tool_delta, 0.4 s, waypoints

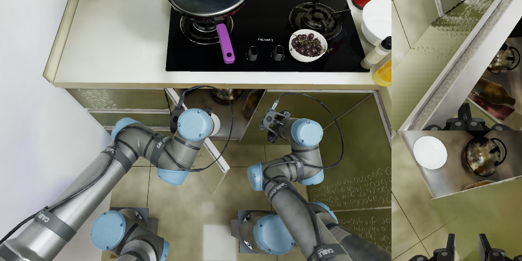R 309 853 372, 0 88 48, 46 -43 78, 29. L 28 752 324, 11 91 39, 25 -41 88, 0. Camera 1409, -1 93 38, 100 1 0

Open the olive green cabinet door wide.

R495492524500500490499 L523483494500500500500
